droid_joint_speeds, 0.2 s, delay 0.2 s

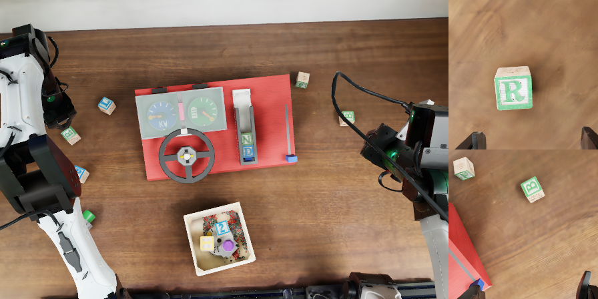R joints -6 62 62 -53 0 28, 288 -285 230, 60 -7 -80, -44 -87 -25, 50. L joints 15 135 127 -82 -9 -111, 433 405 98, -6 14 -99, 78 63 4, 52. Camera 34 36 895, 36 -2 -93, -4 -100 1

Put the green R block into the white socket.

[0.00, 0.00, 0.00, 0.00, 0.00, 0.00, 0.50, 0.02, 0.01, -0.09, 0.08, -0.01, -0.02, 0.47]
